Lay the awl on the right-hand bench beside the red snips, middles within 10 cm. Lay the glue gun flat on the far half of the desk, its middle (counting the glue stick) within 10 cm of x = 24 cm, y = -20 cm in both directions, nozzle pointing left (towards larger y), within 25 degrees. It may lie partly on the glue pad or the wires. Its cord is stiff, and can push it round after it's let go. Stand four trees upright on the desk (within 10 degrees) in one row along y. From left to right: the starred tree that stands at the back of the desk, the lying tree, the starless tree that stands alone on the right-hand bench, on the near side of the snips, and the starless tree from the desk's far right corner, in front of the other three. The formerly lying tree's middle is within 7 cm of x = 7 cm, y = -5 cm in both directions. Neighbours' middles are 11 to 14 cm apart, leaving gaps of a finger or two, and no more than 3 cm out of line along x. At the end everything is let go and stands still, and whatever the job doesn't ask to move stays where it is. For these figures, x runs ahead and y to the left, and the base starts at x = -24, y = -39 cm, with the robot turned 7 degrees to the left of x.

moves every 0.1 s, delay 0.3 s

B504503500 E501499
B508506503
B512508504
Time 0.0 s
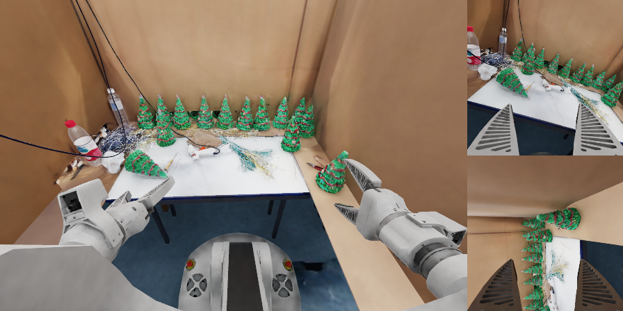C539 R574600334500538592501592462120e536563179 L446597336499539592594469514119e401543183 E500539

B515511505
B517512505
B518513506
B518513506
B518513506
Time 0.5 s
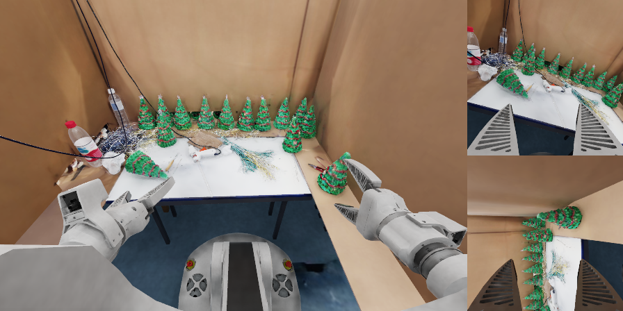C539 R573595338500538592500592462120e534558184 L445592341500539592594469513119e400538189 E500539

B518513506
B518513506
B518513506
B518513506
B518514506
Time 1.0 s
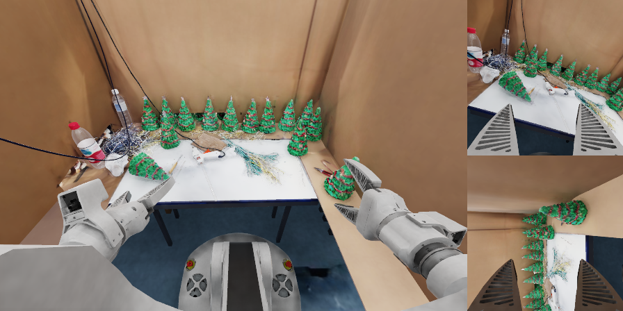C540 R575596336501538592500592462120e535559182 L447593340501539592594469513119e400539188 E500539

B518514506
B519514506
B519513507
B519513507
B518513507
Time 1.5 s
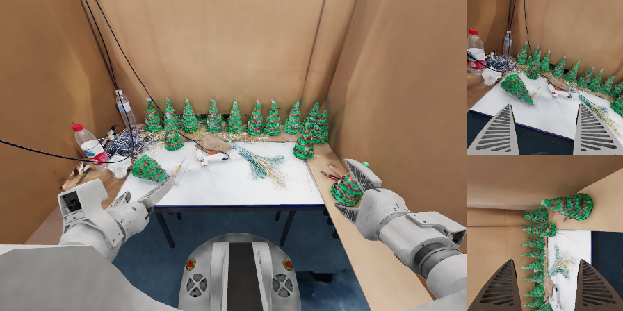C539 R573596339498538592501592462120e539559183 L445593338497539592594469516119e404539184 E500539

B518513506
B518513506
B518513506
B518513506
B518513506
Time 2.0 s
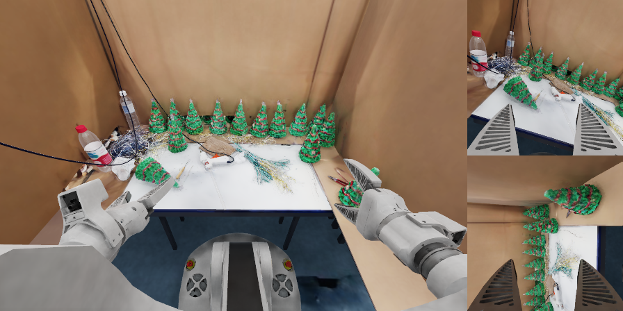C539 R574596337500538592500592462120e536559183 L446593340499539592594469514119e401539187 E500539

B518514506
B518514506
B518514506
B519513506
B519513507
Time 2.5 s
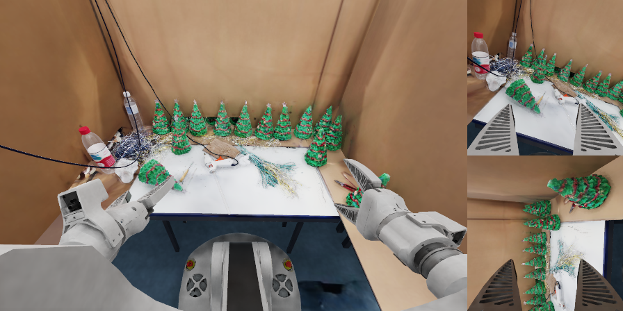C539 R572596338500538592501592462120e534559183 L444593340499539592594469514119e400539187 E500539

B519513506
B518513506
B518513506
B518513506
B518513506
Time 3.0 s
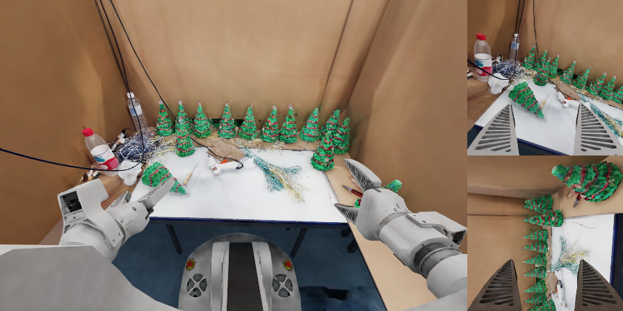C539 R574594336500538592500592462120e535557181 L446591339500539592594469514119e400537186 E500539

B518513507
B518513507
B518513506
B518513506
B519514506
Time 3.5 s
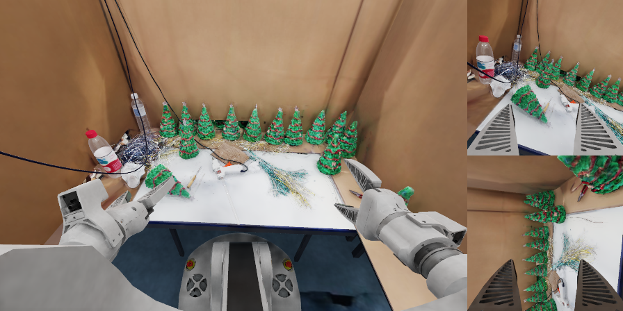C539 R572595337500538592500592462120e533558183 L444593340500539592594469514119e399539187 E500539

B515511504
B511508503
B507505502
hold
hold
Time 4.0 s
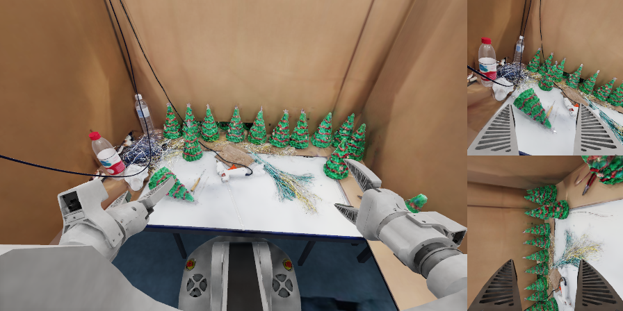C538 R575596340499538592501592462120e538559184 L447593341499539592594469515119e403539187 E500539

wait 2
R493502505499498497500
R485504510499496494500
R476504517500493491500e525516499
R470507519499490490500e536521500
R470509520500489488500
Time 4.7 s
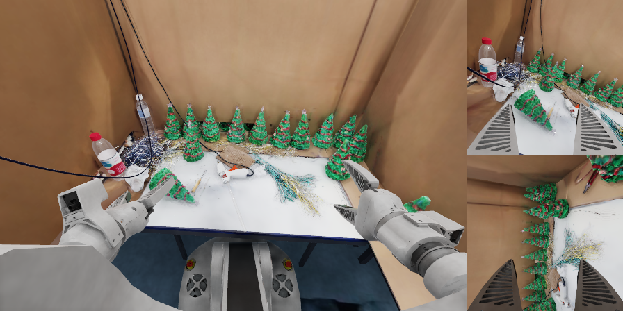C539 R572597338500539592503592461120e536560183 L445593340499539592594469514119e400539187 E500539

R470508521501489488500
R469510520500489488495
R468510520500488488495e523526518
R468511520501488487500e524526520
R469511520501487487500
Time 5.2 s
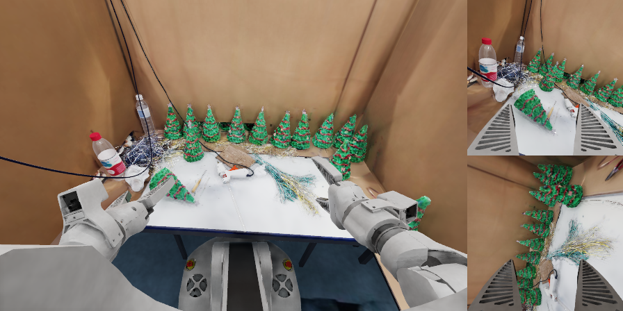C539 R559601347493541591527588462118e546570186 L445593340499539592594469514119e400539187 E500539

R468512520501487487500
R469511521502487487500
R469511520501487487500
R470511520501487487500
R470510521501487487496
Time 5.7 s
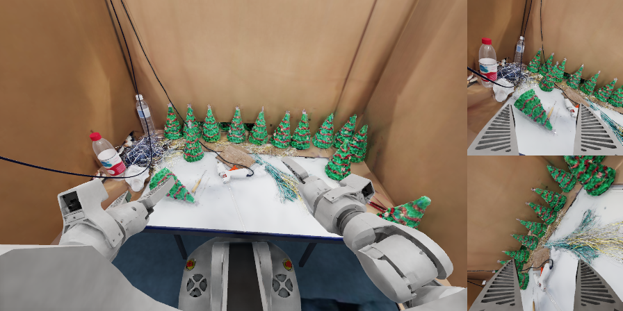C539 R545607356484543589552580470114e556582197 L445593340499539592594469514119e400539187 E500539

R470511521501486487500
R470510522501486486500
R471510522501487486500
R472509522501487487500
R473509523501487486500
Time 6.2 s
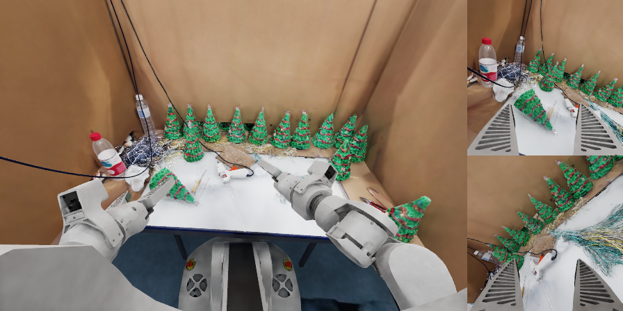C539 R530613366474548584573566485110e563592213 L445593340499539592594469514119e400539187 E500539

R472509523501487486500
R473508524501487486500
R474508524501488485495e491504551
R474508525501488485495e486501550
R472508524500489485500
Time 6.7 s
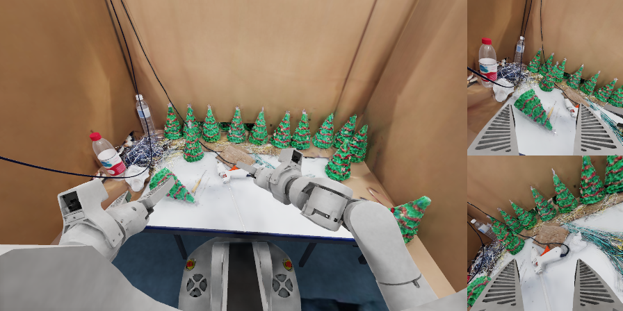C539 R516619376468554577588548503110e567597235 L445593340499539592594469514119e400539187 E500539

R473507524500490485500
R473507525500491485500
R477506524501492485500
R485502517501495490500
R488502514500496492500
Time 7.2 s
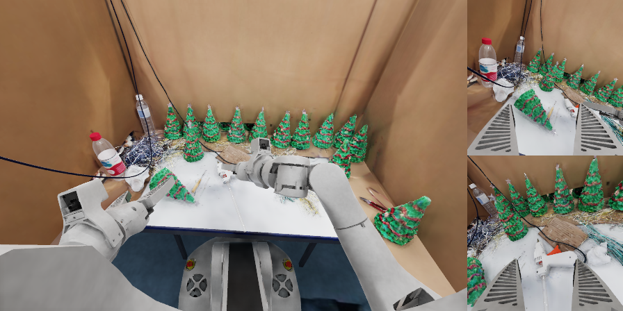C539 R502624386469564571595524520104e562597258 L445593340499539592594469514119e400539187 E500539

R488506511500496492500
R487504511500495492500
R490503510500496493500
R492502508501497494500e489494511
R494502506501498496500e491496507
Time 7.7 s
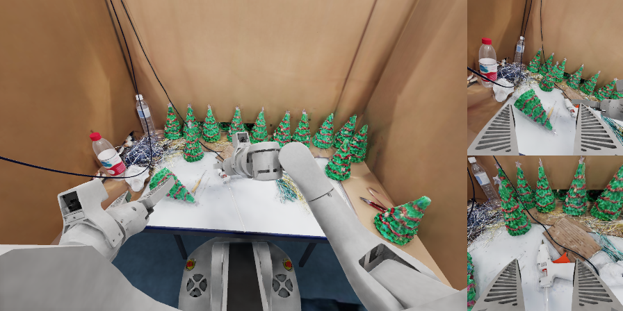C539 R494628393474569567595508530104e556593272 L445593340499539592594469514119e400539187 E500539

R493503503500498497500
R494503503500498497500
R495502503500498497500
R496502503500498497500
R495502503500498497500
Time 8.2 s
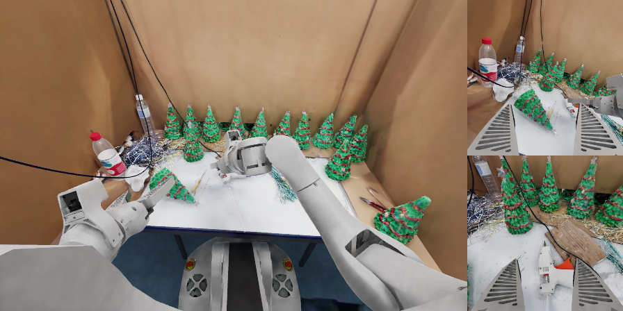C539 R491629396476570567595501533104e553591276 L445593340499539592594469514119e400539187 E500539

R496502502
R497501501
hold
hold
hold
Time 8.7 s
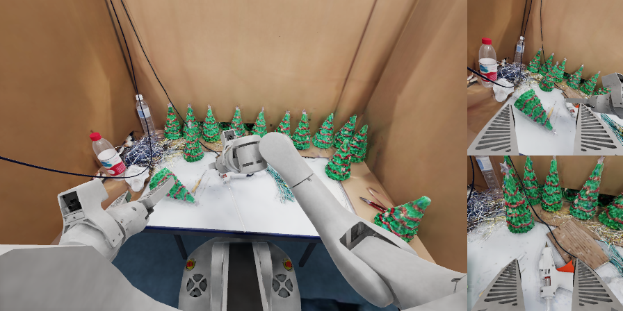C539 R489629397477571567594498534104e552590279 L445593340499539592594469514119e400539187 E500539

hold
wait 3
R498509508500500500460
R496518516500500500460
R497522523500501500468
R497523524500501500494
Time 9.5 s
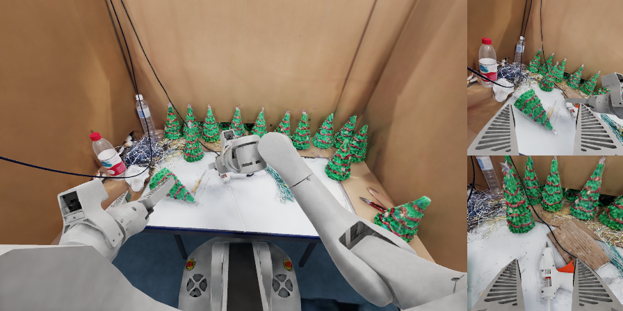C539 R488631397477571566593498536086e552590280 L445593340499539592594469514119e400539187 E500539

R497520521
R497517518
R498510512501501500491
R498503508501501501491
R499499505501501501460
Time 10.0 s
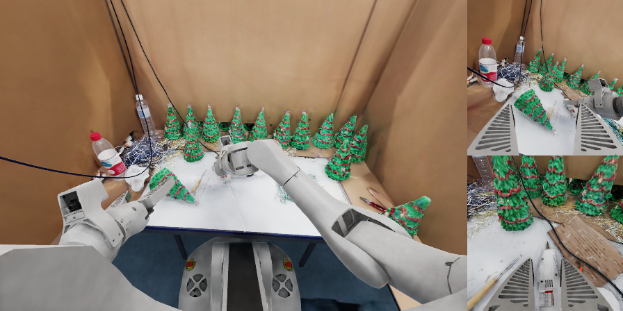C539 R486642406477572565593497535053e552587284 L445593340499539592594469514119e400539187 E500539

R500499503500500501460
R499498502500500500464
R500498502500501500464
R500499501500501500464
R500493500
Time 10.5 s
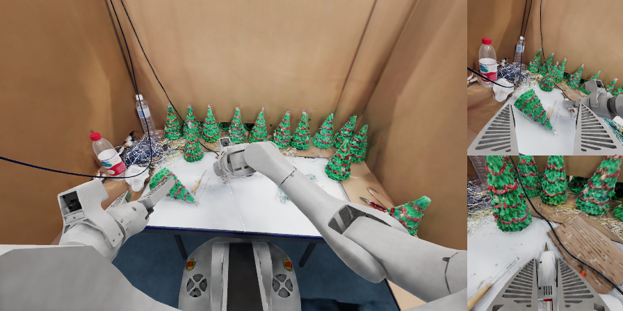C539 R485644408477572566594498535038e551587285 L445593340499539592594469514119e400539187 E500539

R501487500
R500477501
R500471502
R499479502
R499490502
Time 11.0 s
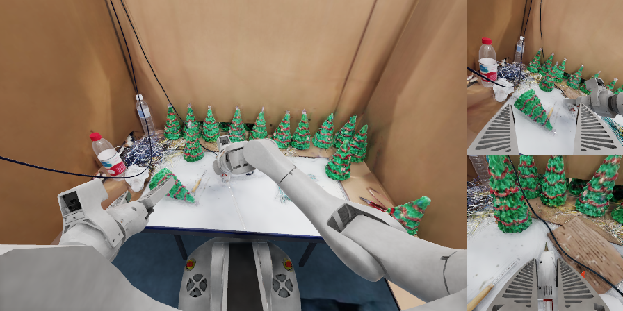C539 R486640408478572566594497535038e550586286 L445593340499539592594469514119e400539187 E500539

R500497502
R501497502
R501498502
R501498501
R501498501
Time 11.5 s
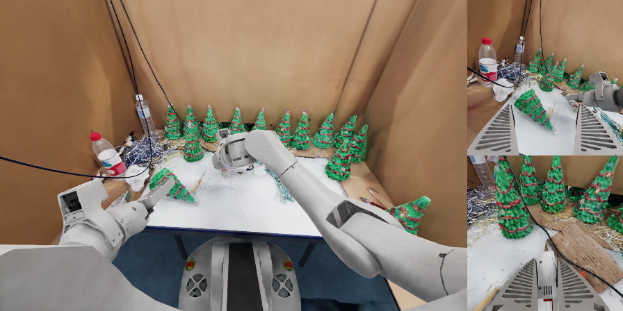C539 R485636408478572566594497535038e549585287 L445593340499539592594469514119e400539187 E500539

R501498502
R501498501
R501498501
R501498501
R501498501
R501498501
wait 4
R500500499500495500490
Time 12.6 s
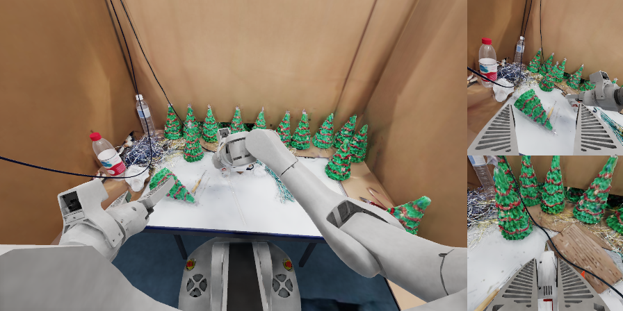C539 R485635408478572566594497534038e550585287 L445593340499539592594469514119e400539187 E500539

R500500497499491499490
R503500496499486498490
R502498494500482499490
R506498496501481499490
R508498497501482498490
R509496501502483499490e544480520
R508494502503482500490e542478518
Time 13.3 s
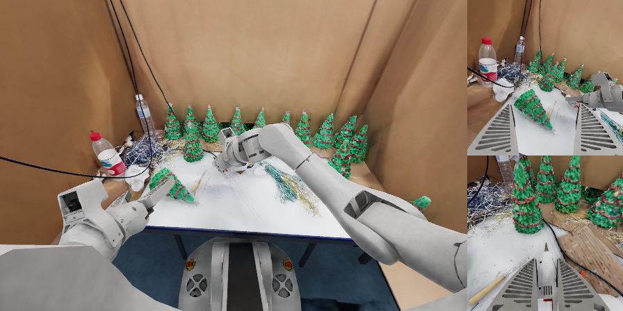C539 R483635405463573558584499554038e561583292 L445593340499539592594469514119e400539187 E500539

R510494503503482500490
R511495504502483499490
R508496502502483499490
R507495503502483499490
R506497501502482499490
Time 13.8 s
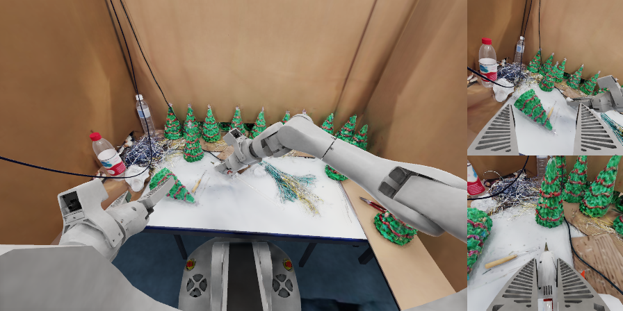C539 R484636400446573543561499579038e580575299 L445593340499539592594469514119e400539187 E500539

R506497501502482499490
R505499501502482500490
R504502500502482501490
R502506501502488501490
R501508502502495500490
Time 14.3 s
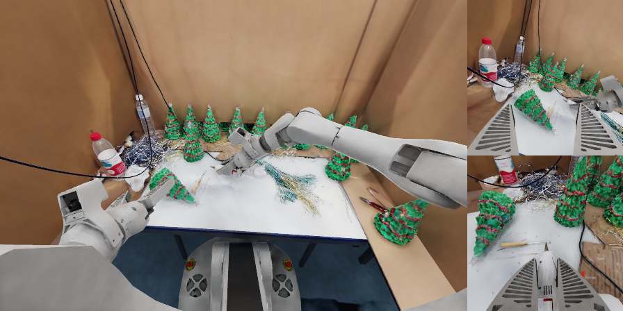C539 R485636397436573524534499594038e585567305 L445593340499539592594469514119e400539187 E500539

R500510500501497500490
R500510498
R500509498
R500509497500498499490
R500509497500497499490
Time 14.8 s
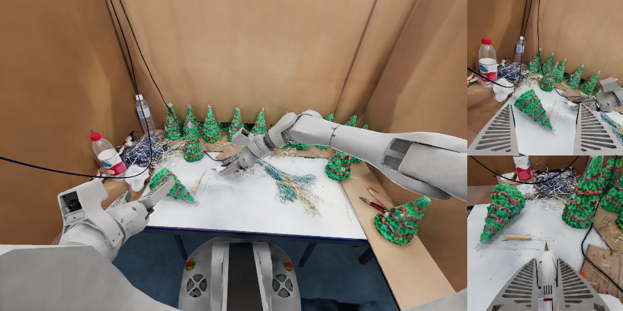C539 R486639398432571516520497598038e582565308 L445593340499539592594469514119e400539187 E500539

R500508498
R500506499
R501504499501498500518
R501503498501498500518
R501503498500499499517
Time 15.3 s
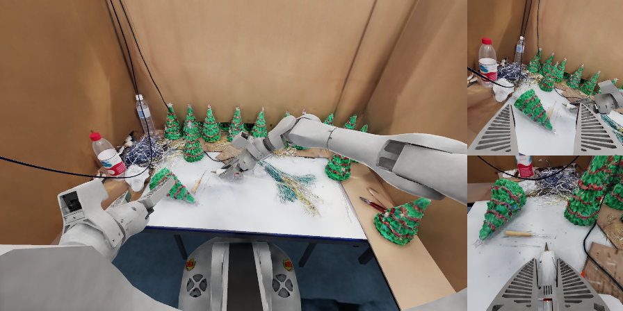C539 R486642397432572515519498598038e581565308 L445593340499539592594469514119e400539187 E500539

R501504498
R501505498
R502504498
R503504498
R503504498
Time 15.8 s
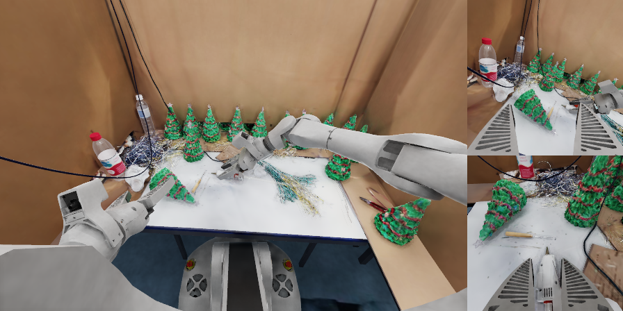C539 R485642398431571514518497598054e580565308 L445593340499539592594469514119e400539187 E500539

R504504499
R504504499
R503503500
R503503500
R503503500
R502503500
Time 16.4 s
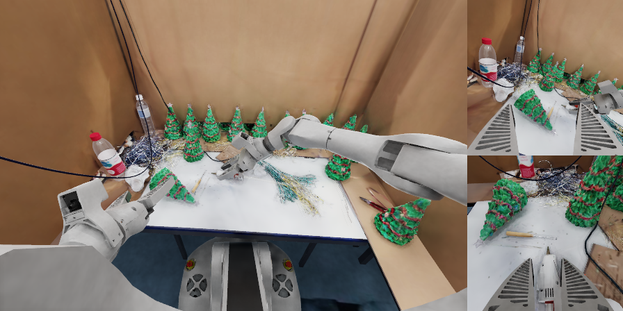C539 R485642397431571514518498598054e580565308 L445593340499539592594469514119e400539187 E500539

R502502499
R502502499
R502502500
R503503500
R502503500
R502502500
R502502500
R502502500
R502502500
R504494499
R505484499
R507474498500501500500
R507467498500503501500
R504471495501509501500
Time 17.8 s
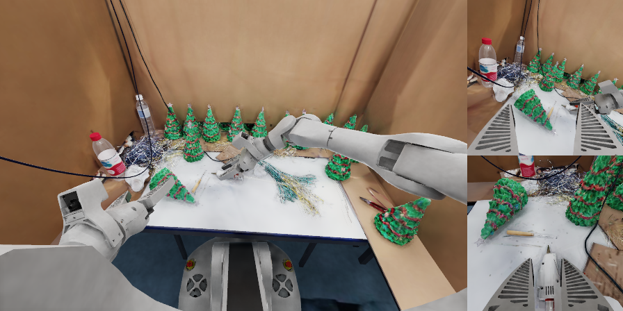C539 R486641397432572514517497598054e582565308 L445593340499539592594469514119e400539187 E500539

R499477491501514500500
R493493482500516500500
R488502480500518500500
R484509475499518501500
R481511473499517502500
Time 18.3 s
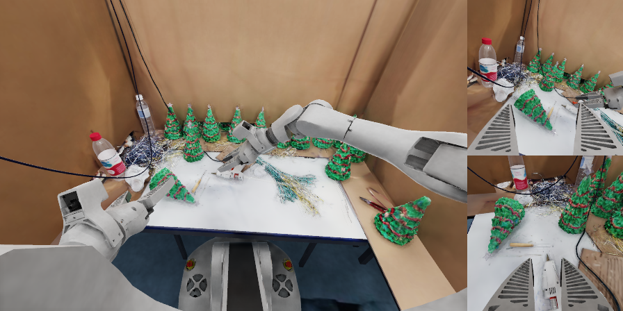C539 R487628395434571525531495595054e591565304 L445593340499539592594469514119e400539187 E500539

R478514471498517503500
R476514470498517504500
R476513470498516503500
R478512472498515503500
R483508479498510502500
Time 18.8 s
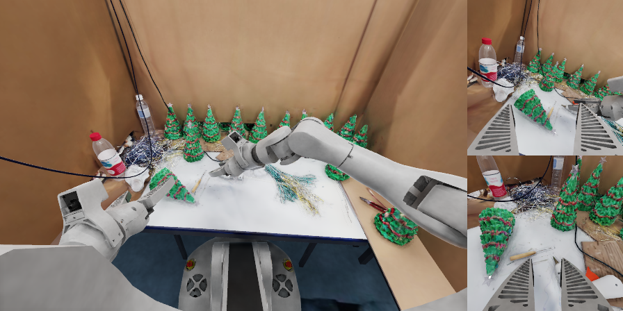C539 R481629388445569547560494580054e586578292 L445593340499539592594469514119e400539187 E500539

R486507483498509502500
R490503489499509501500
R489504487499508501500
R491503490499507501500
R493502492499506501500
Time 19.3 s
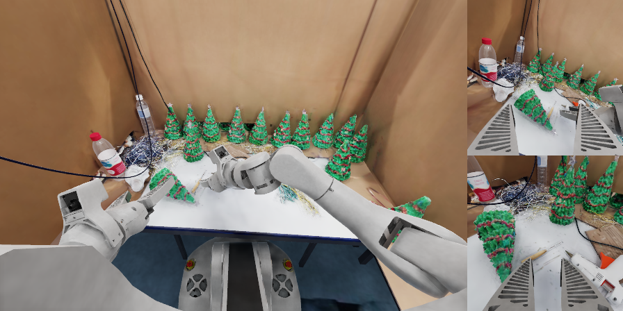C539 R474633379455568558577496564054e573590280 L445593340499539592594469514119e400539187 E500539

R495502495500505501500
R497503496500504501500e493503492
R496503496500504501500
R495503495500504501500
R495503495500504501500
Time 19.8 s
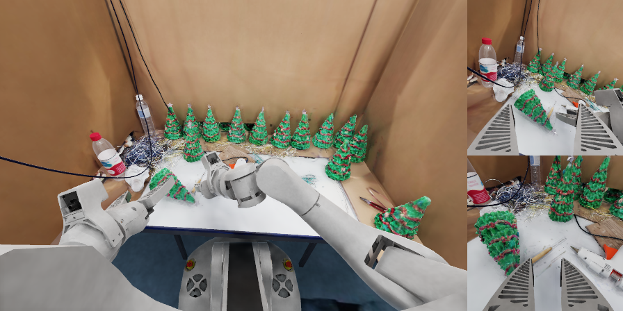C539 R471634376461568562583497556054e564593273 L445593340499539592594469514119e400539187 E500539

R497502497
R498501498
hold
hold
hold
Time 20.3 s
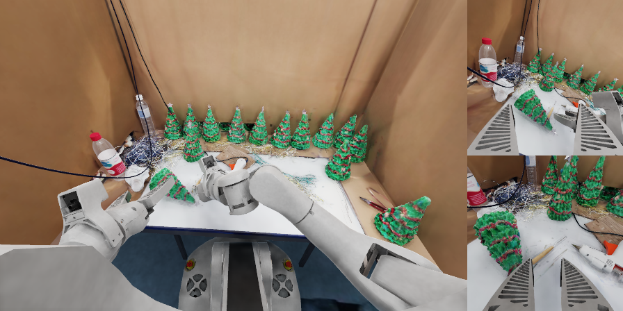C539 R470635374463567564585497552054e561594270 L445593340499539592594469514119e400539187 E500539

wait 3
R495501511
R490500523
R487503529
R487509528
R491515520
R494516514e492498503
R497514508e494500500
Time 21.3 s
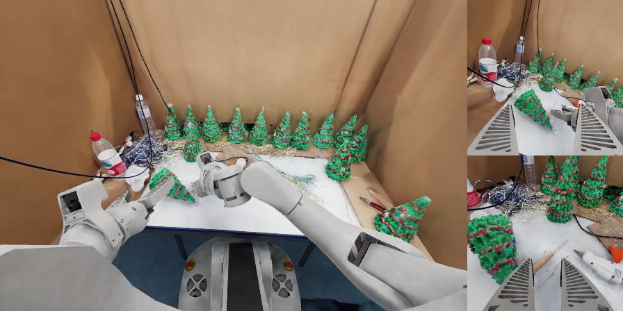C539 R466638381464568564586498551054e558593274 L445593340499539592594469514119e400539187 E500539

R497511502
R499508501499500500495
R499506500499500500495
R500504500500500500488
R501503499500500500488
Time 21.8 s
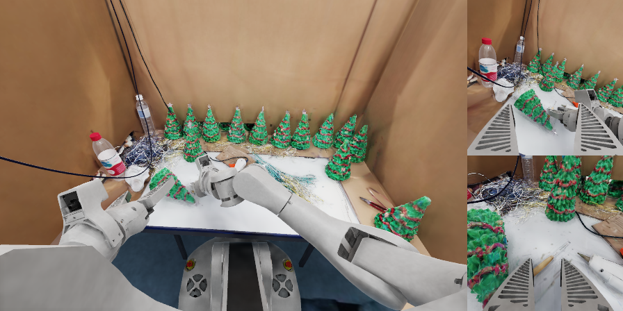C539 R464645386464567564586497551053e556592276 L445593340499539592594469514119e400539187 E500539

R501503499499499500488
R502502498499499499488
R501502498499500499488
R502501498499500499488
R502501498499500500488
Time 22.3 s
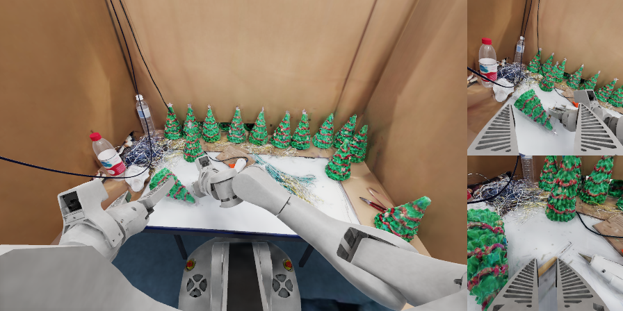C539 R464645387463567565586498551032e556592276 L445593340499539592594469514119e400539187 E500539

R501501498499500500490
R501501499499500500493
R501501500499500500494
R501501500499500500494
R501500499499500500495
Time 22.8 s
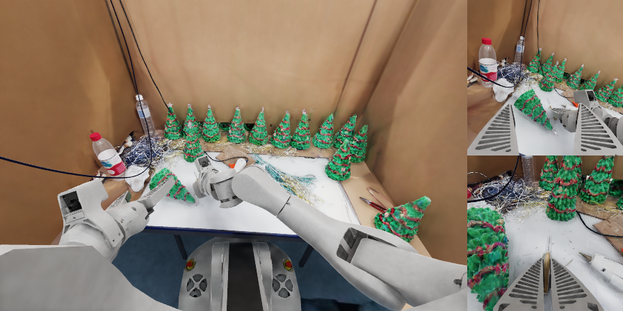C539 R464645386464567564586497551011e555592276 L445593340499539592594469514119e400539187 E500539

R501501499499499500504
R501492500
R501483500
R501469502
R500460501
R499472501
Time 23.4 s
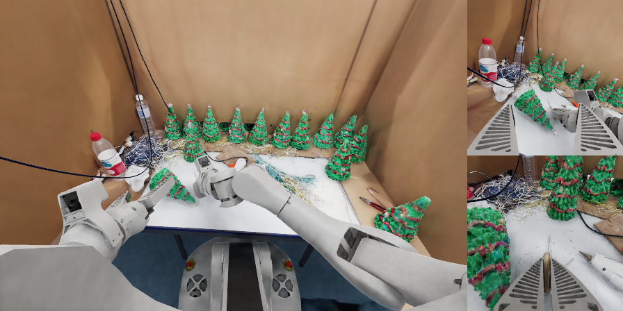C539 R464644385464568564586497552011e555592276 L445593340499539592594469514119e400539187 E500539

R498488501
R500497501
R501497502
R501497501
R501497501
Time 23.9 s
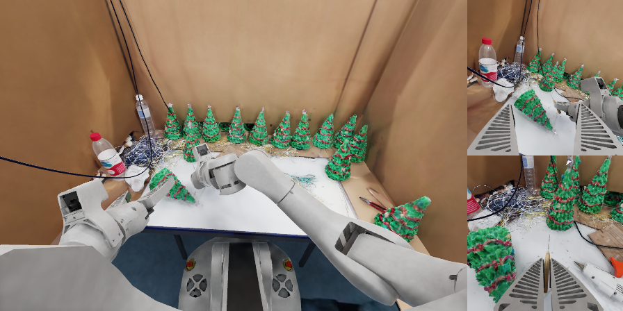C539 R464633386464568564586497552011e554591278 L445593340499539592594469514119e400539187 E500539

R501498502
R501498502
R501498502
R501498501
R501498501
R501498501
R501498501
R509497499501501500500 L500501501501502503500
R518496496 L500502502502504506500
R529500493501503499500 L498506502505506510500
R535501491501504499500 L498508501507507512500
R536502489501504499500 L498512500507508512500
R537503489500504499500 L498512500507509512500e504504498
R537504489500504499500e514507477 L498513500506508512500e505507497
R536504489501504498500e513507476 L496512500506507512500
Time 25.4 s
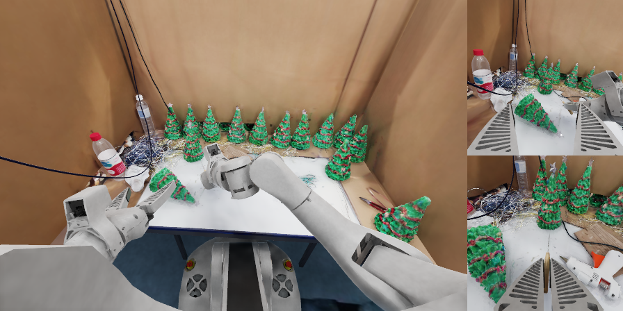C539 R475630384467566567588496548011e559593273 L446595340503532595598482503119e399539188 E500539

R535506488500504498500 L497511501506507513500
R537505490500504498500 L499511501506507513500
R537504491500504497500 L500511502506507514500
R537504490500503497500 L500511502505507514500e502511504
R536504490500503497500 L501511503504507514500e502510503
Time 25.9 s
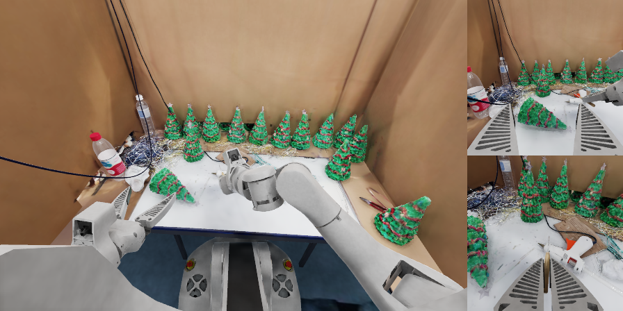C539 R495630380474565571591493540011e568596262 L446602339511522597599508487119e399542189 E500539

R536506490499503497500e511501481 L499510504504505515500
R536506490499503497500e509501481 L500510504504505516500
R536505490499503497500 L501510504503505515500
R536505491499503497500 L502510505502505515500
R536505492499503498500 L502511506502504516500
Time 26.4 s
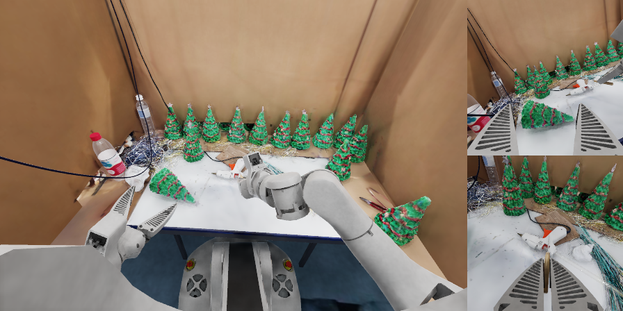C539 R511630377480566573593489535011e575597256 L448607339516519597592532479119e398546192 E500539

R535505492499503498500 L502511506501504516495
R535505492499503498500 L502510507500504516495
R534503492499503499500 L503508508500503517500
R534503493499503499500 L504506509500503516500
R534503493499503499500 L504505510499503516500
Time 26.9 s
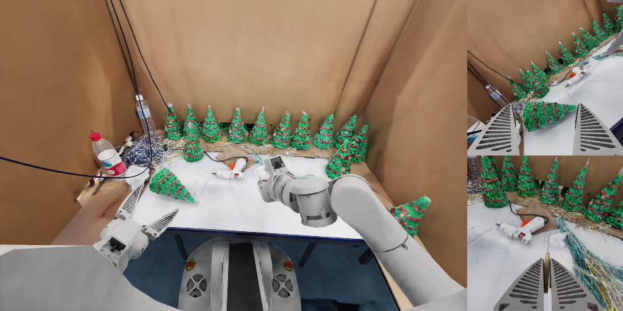C539 R529631374488567573594485529010e582596249 L449614341519521596578556473115e396548196 E500539

R534502493499503499500 L505505510498503516500
R533501493499503500500 L506504511497503516500
R533501493500503500500e525488486 L505504512497503516500
R533502492500503499500e526486485 L505502512496502516500
R535502492 L504501512495502515500
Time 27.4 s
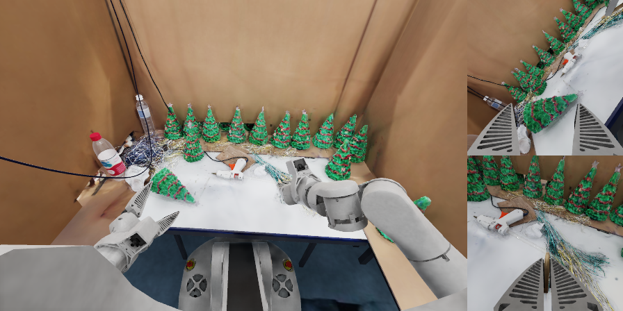C539 R547632371493568573596484524010e591593242 L451620345516528594557575467114e393549201 E500539

R534501493499502499500 L503498514495503515500
R534502492499503499500 L503499514495503515500
R532502492499503499500 L502497514494503515500
R533502491499503499500 L500495515493503514500
R533501491499503499500 L499492516493503514500
